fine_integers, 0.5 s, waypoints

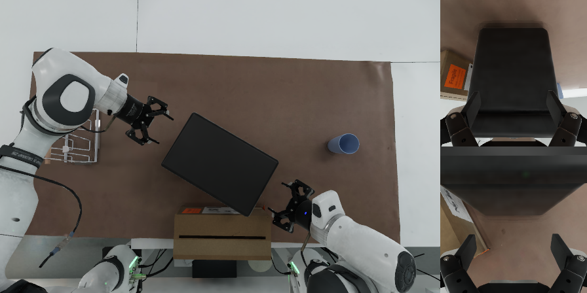R 336 -199 199, 25 44 -86, 87 -50 0, 88. L 544 170 201, -34 -61 -72, 87 -49 0, 88. Camera 434 -13 878, 9 0 -100, 2 -100 0
33646,-19926,19941,-24246,-14100,-6592,8839,54377,16979,20086,22483,13156,-9040,8794

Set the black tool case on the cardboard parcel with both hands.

35619,-16328,20237,-24253,-14103,-6535,8839,52335,13401,19909,22545,13255,-9107,8794
